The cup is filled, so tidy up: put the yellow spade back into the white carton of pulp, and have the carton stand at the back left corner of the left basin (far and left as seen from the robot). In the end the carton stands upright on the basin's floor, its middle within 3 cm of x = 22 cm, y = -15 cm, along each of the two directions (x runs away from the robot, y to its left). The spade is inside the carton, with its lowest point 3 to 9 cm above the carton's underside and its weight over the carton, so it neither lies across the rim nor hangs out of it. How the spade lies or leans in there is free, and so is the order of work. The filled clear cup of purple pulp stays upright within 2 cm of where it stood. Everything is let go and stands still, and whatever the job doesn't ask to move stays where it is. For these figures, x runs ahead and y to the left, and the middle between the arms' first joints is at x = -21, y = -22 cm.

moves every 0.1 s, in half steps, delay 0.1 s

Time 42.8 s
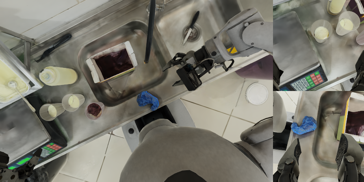C595 R524639253430556456445497583062e636575253 L397631191493561579600500509121e456631103

R547560614508524502500e502496496
R566570616509524500500e501496498
R588578611509522495500e502496496
R611582600511518492500e502496496
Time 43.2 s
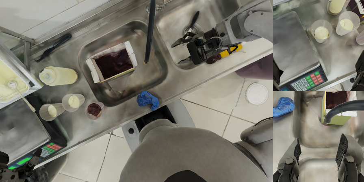C595 R534652275423557471459491591062e636574252 L397631191493561579600500509121e456631103

R630582585510514489500e503496495
R646578566509510486500e503496495
R657572547507506486500e503494495
R663562525503502484500e503494495
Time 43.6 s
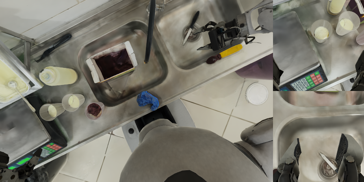C595 R561668290426564480465487593062e637574252 L397631191493561579600500509121e456631103

R663552508501500480500e503494495
R656538493498498481500e503494495
R644526483495496482500e502496496
R627518477494496484500e502496496
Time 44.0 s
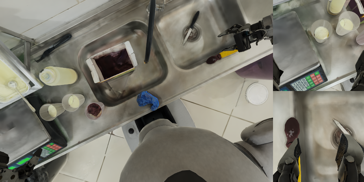C595 R597679288436573477460494592062e638573251 L397631191493561579600500509121e456631103

R603508479493496488500e502498496
R578502482494498490500e501498498
R545502490496500494500e501496498
R520500496e500498500
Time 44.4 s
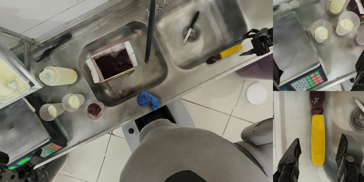C595 R612680285441576473458500591062e638573250 L397631191493561579600500509121e456631103

R505498503
hold
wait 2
R501508503
R501516503
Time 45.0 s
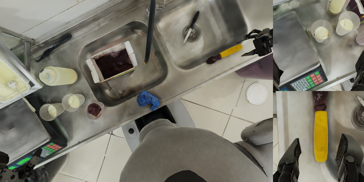C595 R613680285442577473458500591062e638574250 L397631191493561579600500509121e456631103

R499520502
R501520503
R501518503
R501516503
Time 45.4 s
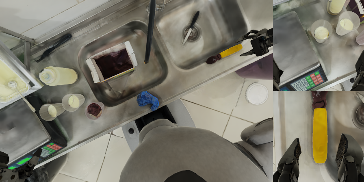C595 R614684285442576472458501591062e639577250 L397631191493561579600500509121e456631103

R501514503
R499512502
R500510500
R500510500503500499500
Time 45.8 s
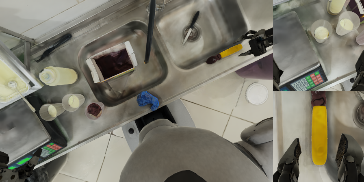C595 R614686285442576473458500591062e640580249 L397631191493561579600500509121e456631103

R501510503
R500508500
R499508502
R500508500
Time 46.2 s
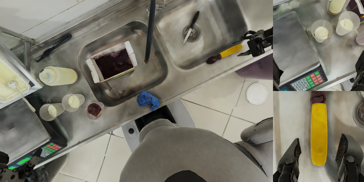C595 R614688286442577473458500591062e640582249 L397631191493561579600500509121e456631103

R499508502
R499508502
R497508501
R500508500499502502494
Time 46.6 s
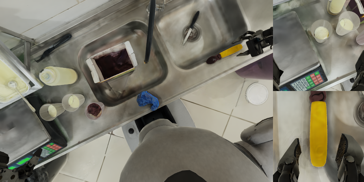C595 R614690286442577473458500591062e641584248 L397631191493561579600500509121e456631103

R500508500500502500494
R500510500
R498506499
R498502499499500502460
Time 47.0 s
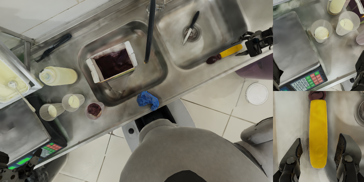C595 R614691286442577474458500591057e641586248 L397631191493561579600500509121e456631103

R500500500500500500460
R500500500500500500460
R500500500500500500470
R500502500500500500470
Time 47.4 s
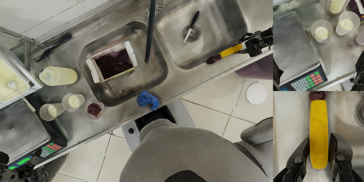C595 R614691286442577474458500591031e641586248 L397631191493561579600500509121e456631103

R500500500500500500470
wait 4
R483462498
R465422494
R442412492
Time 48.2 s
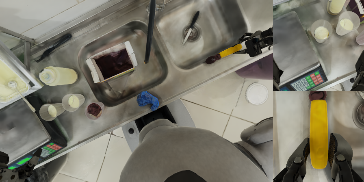C595 R611687285441576474460500591031e640580249 L397631191493561579600500509121e456631103

R425422490
R413424487501498498490
R412424489
R410426488
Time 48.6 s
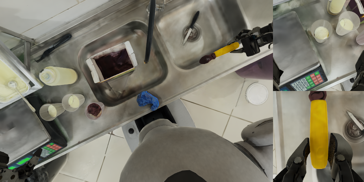C595 R596672283442578474459500591031e634562249 L397631191493561579600500509121e456631103

R410426488
R410426488503498499490e453428491
R412426489e444424493
R416430486
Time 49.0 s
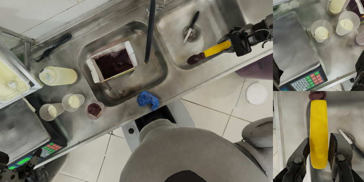C595 R577657281442578475460500592031e627549246 L397631191493561579600500509121e456631103

R414430485499498497490
R411428486e433434483
R413430487504498497490e420432481
R417434484
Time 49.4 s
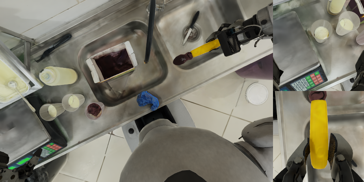C595 R559643279442578475461500592031e616536243 L397631191493561579600500509121e456631103

R415432483
R414430485
R414432485e404450460
R416432486502498496490e396454454
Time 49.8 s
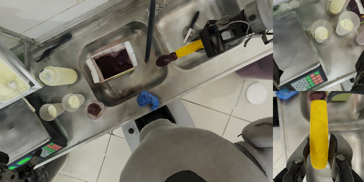C595 R539626276442578475461500592031e599525236 L397631191493561579600500509121e456631103

R418436487503498493490
R414432490504498495490
R414432490
R413432491
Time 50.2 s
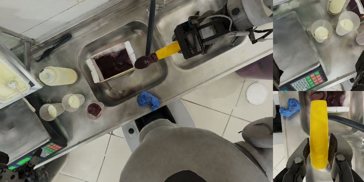C595 R521613273444579475461502592031e580519227 L397631191493561579600500509121e456631103

R440456500506498501490
R480484504e385510453
Re414512472
R506506505503502495490
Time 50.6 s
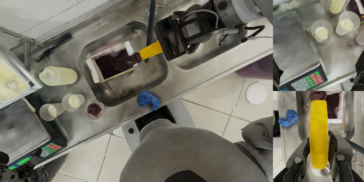C595 R514607272444579477460499592031e565519220 L397631191493561579600500509121e456631103

hold
hold
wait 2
R496502500e499500502
R490516497501496498490e499502511
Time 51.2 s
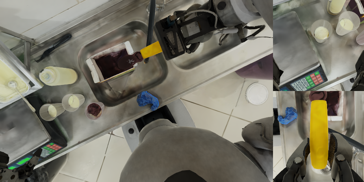C595 R514607273444580477461498592031e561520219 L397631191493561579600500509121e456631103

R482534496502490496490e501504525
R470548492501488498490e503506539
R461556492501488498490e505508549
R454564489502486496490e508512557
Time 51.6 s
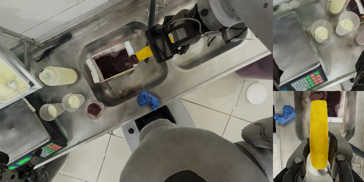C595 R509617272448582475454497589031e562521225 L397631191493561579600500509121e456631103

R444566486503488499490e509516564
R437566483502492501490e510520567
R435562482501494503490e509524569
R434556479501498503490e511528570
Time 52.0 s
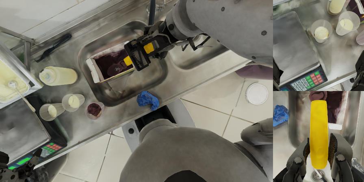C595 R497630270450583476449495586031e564525238 L397631191493561579600500509121e456631103

R437548479499504502490e513532566
R441540476497508501490e514534562
R448532479496510500490e514534558
R457524479492512498490e512534553
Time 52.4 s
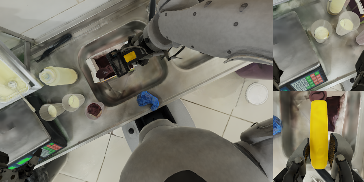C595 R485639267449584479454495589031e566531250 L397631191493561579600500509121e456631103

R466518483493512497490e512532544
R474512485495510497490e509526536
R482506487494508499490e508520526
R490504493496504500490e506512516
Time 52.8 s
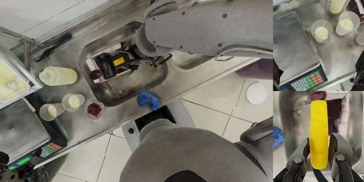C595 R481642264450584480461499592031e567536257 L397631191493561579600500509121e456631103

R495502497e503506508
hold
hold
hold
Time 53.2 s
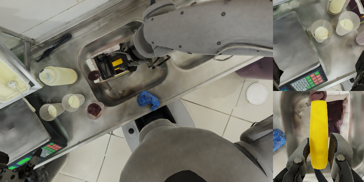C595 R480643263450584479462500592031e567538259 L397631191493561579600500509121e456631103

hold
R498512508502500496490e491506505
R494544526506502487490e468524516
R490588544509502478490e438550528
R486624547510500469490e415578534
R486648542512498466490e405600532
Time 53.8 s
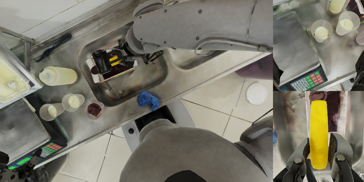C595 R479658272462591486464500593031e557547263 L397631191493561579600500509121e456631103

R484656523512498466490e405614523
R484652506511496468490e411620510
R483634485508494475490e425612499
R484604479507496481490e444590491
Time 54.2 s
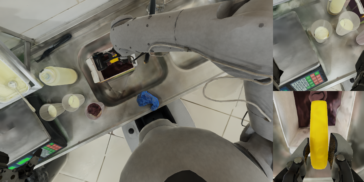C595 R476684277482598493462500593031e543565266 L397631191493561579600500509121e456631103

R490564480503498488490e465556490
R493526488e485524495
R499506497
hold
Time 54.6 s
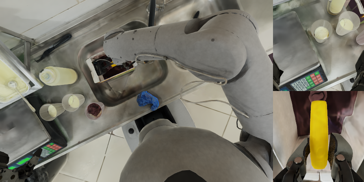C595 R475695274489599495461500592031e536576265 L397631191493561579600500509121e456631103

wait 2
R500512500
R499522502
R498530499498500504490
R497532496497500505490
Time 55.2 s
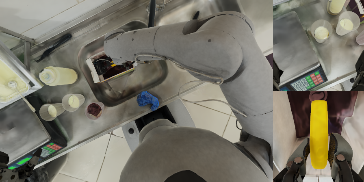C595 R474698274487599495461500592031e536578265 L397631191493561579600500509121e456631103

R502524496496500503490
R503510499499500502526
R502502501500500500526
R502502501500500500521
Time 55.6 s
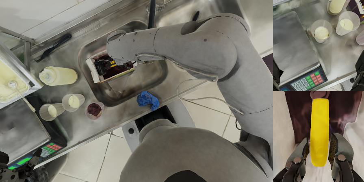C595 R474701274486599494461500592042e536581266 L397631191493561579600500509121e456631103

R502502501500500500505
hold
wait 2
R500454500
R500408500
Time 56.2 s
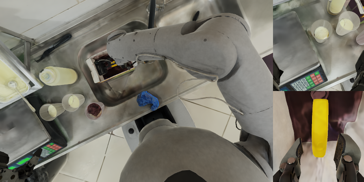C595 R475699273487599493461501592055e537577266 L397631191493561579600500509121e456631103

R487382498497500510500
R483382494495498515500
R479386488490500524500e563432513
R471386486487500531500e572442517
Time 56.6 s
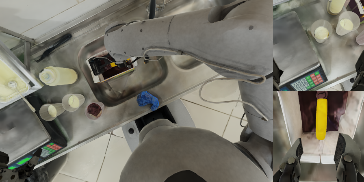C595 R472679272479597490461501592055e543565266 L397631191493561579600500509121e456631103

R472388484486500533500
R470388483488500534500
R486432489493500519500
R496476498
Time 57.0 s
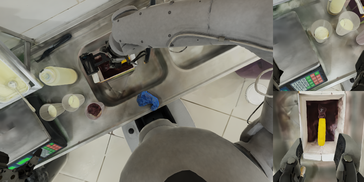C595 R466657269457589482461500592055e556555269 L397631191493561579600500509121e456631103

R500498496
hold
hold
hold
